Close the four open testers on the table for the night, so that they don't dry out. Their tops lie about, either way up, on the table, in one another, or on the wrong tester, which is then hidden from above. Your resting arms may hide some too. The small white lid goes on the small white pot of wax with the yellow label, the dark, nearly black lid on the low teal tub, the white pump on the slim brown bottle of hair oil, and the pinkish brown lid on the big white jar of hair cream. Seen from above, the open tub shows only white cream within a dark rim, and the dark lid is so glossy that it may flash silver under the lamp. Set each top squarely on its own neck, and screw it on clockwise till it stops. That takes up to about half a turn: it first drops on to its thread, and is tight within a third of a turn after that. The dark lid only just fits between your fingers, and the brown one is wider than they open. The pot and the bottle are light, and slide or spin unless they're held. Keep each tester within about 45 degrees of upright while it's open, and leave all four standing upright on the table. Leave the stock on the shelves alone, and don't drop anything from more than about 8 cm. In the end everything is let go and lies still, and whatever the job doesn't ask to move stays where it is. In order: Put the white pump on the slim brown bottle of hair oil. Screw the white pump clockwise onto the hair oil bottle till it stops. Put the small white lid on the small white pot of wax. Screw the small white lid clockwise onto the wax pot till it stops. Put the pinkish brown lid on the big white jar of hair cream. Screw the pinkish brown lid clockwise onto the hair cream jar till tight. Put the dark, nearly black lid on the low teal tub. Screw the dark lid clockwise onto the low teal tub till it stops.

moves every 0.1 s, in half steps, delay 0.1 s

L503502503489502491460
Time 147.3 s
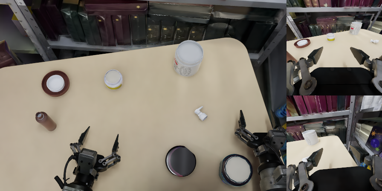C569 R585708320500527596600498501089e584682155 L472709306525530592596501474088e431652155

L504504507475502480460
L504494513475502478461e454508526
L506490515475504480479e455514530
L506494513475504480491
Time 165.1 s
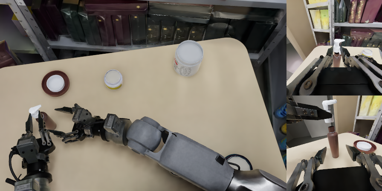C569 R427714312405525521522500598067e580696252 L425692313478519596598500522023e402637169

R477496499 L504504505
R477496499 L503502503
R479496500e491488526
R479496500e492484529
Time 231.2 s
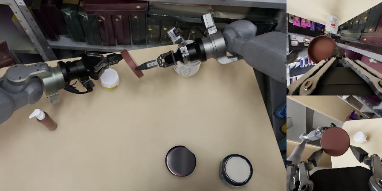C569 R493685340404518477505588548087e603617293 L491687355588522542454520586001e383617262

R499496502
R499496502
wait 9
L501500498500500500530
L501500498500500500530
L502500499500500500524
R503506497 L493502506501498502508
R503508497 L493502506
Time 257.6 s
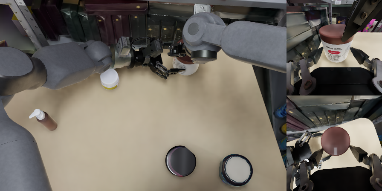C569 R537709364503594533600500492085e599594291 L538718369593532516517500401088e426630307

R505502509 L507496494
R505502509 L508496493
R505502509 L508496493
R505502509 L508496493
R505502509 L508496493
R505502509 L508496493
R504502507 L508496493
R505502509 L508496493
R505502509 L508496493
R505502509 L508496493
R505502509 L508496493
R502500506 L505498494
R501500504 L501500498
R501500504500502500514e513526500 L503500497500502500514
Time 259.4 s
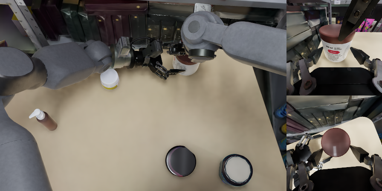C569 R537709365503594533600500490088e602600291 L538718368593532515516500401089e425630306

hold
R493478492506502505500 L475488495
R487458483509504508500 L448478488
R482456489517508514500e553530480 L440476472500498506500
R482470495522512518500e561558480 L449476463501496510500
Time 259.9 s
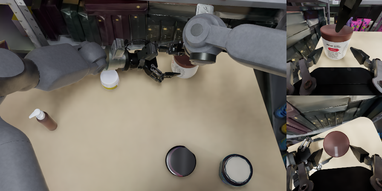C569 R535703364500592539599505488089e605600290 L532718364593534513515499401089e422627305

R485500484513510515500 L475476464500498506500
R487502483510508512500 L482484460498498509500
R489494491514508512500e531546486 L481488449500496515500
R490494488515510514500e537556483 L478484440499498517500e451460462
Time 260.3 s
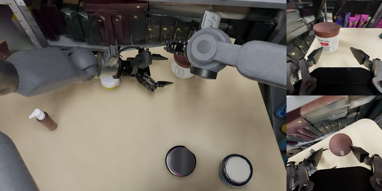C569 R532699364494586551597518482089e613607287 L526716354590542514515500401089e413619300

R491504484505506511500 L489484464498498509500e467480472
R490500486507506510500 L493480469500496506500
R490492495514510512500 L487484456502498512500
R488496489517508514500e517536489 L482484441500498513500
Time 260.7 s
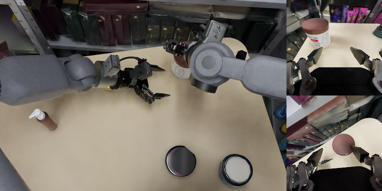C569 R530697364489578561593530477089e618615284 L523716341584552513515500401089e406612294

R488496489517508514500e517540489 L484486438498496513500
R487498485513510515500 L486490438498498513500
R486496488513510515500 L488488439500498513500
R486496489515510514500 L487490441500496513500
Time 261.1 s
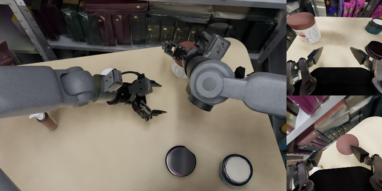C569 R528694364487570571588541476089e621620283 L520715328579561512515499401089e401607289

R486498488517510514500 L487490437500498513500
R487502485515508514500 L489492441499498511500
R487502485515508514500e503556491 L491494442499496511500
R490498488517510514500e504568486 L491498440500496513500
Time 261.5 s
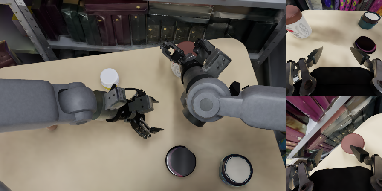C569 R525690364485557581581554477089e621625282 L517716315572569511516499401089e398603284

R491504484512508513500 L494496443499498511500
R491502484513506515500 L494500443499498511500
R492496488519506515500e504568478 L492506444500496513500e490506488
R496504487514504511500e505576474 L495504449498496509500e491508492
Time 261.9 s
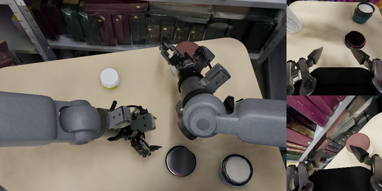C569 R523686363484542589573566482089e621635280 L515717301564576511517500401089e396602281

R499510484512504513500 L500508450498498509500
R501496489517504514500 L496516451499498511500
R500504487512504511500e502590451 L496516451498498509500
R502508491506502507500e499570461 L497508476499496504500
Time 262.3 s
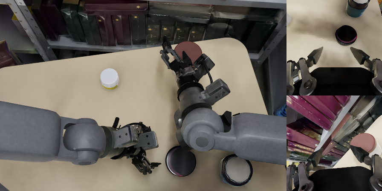C569 R522683362483528594567574490089e622650274 L514720290558581511517500402089e397603283

R503512491504502507500 L499506484499498504500
R505504494506502507500 L497508484500498506500
R505504494506500505500e500548465 L499508484500498506500
R505502494505500503500e498554457 L501506489
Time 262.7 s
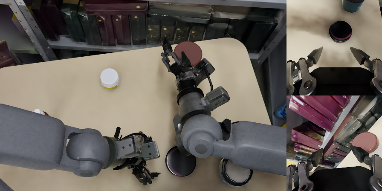C569 R521681361482520596563578496089e623660267 L513723283554584509518499402089e399605286

R507512494503502503500 L503504495501496502500
R503508495503502503500 L501502496
R503506497503502503500e494540466 L501502498501498502500
R501504496503500503500e492548459 L499504498
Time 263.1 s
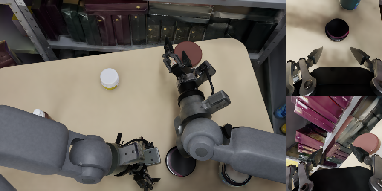C569 R522680361482515597562579499089e622667262 L513724280552585509518499402089e401606288

R500510494501500504500 L500504500503498503500
R496506495
R497506497e495514489 L502498506
R498506499e495514489 L502498512
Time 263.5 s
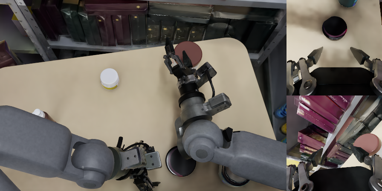C569 R523681361482513597560580500089e622671258 L513724278551585509518500402089e402606289

R497508497 L500498513
R495504497 L500498513
R495502497 L500498513
R497502497 L500498513
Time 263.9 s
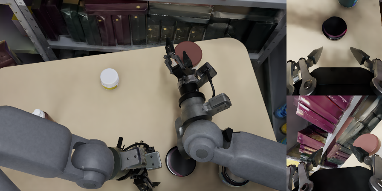C569 R523681361482514597560580500089e621672257 L513724278551585509518500402089e402606289

L501498510
L500500506
hold
hold
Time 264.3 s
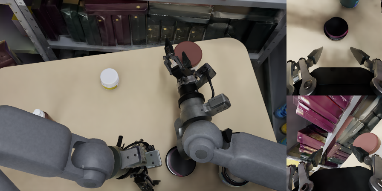C569 R522682360482514597560580500089e621673256 L513724279551585510519500402089e402606289

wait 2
R512488498512502511500
R524478497525502522500
R539488497528504523500e501554414
R545494497525504522500e483574393
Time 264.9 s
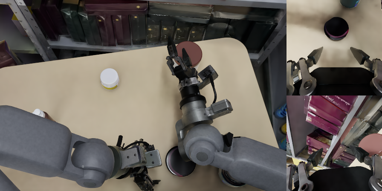C569 R523676360481499598551585511089e621676251 L513724279551585510519501402089e402606289

R546494493523506522500
R545492489523506520500
R544490479522506512500e467548412
R547492469519508507500e469540411
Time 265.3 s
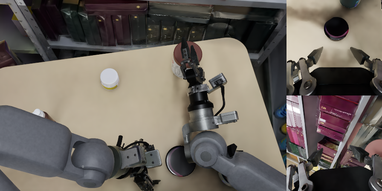C569 R531671358484477596540587528089e618688232 L513724279551585510519500402089e402606289

R548494457515510500500
R547492446514510492500
R531494464508506493500e488512433
R533502463503508491500e491506429
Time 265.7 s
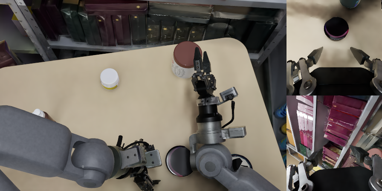C569 R539668349488466593543583536089e615692217 L513724279551585510519500402089e402606289

R538492447506510486500
R536496445504508486500
R536498445503510482500e503488420
R536494439502510479500e492488404
